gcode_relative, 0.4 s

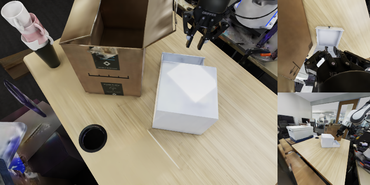R 424 -13 167, 33 9 -94, -65 75 -15, 32. Camera 819 174 620, -30 -34 -89, -75 66 0

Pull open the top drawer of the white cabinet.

G91 G1 X12.6 Y10.2 Z11.0 A-1.3 B-1.0 C-0.1 S31.8
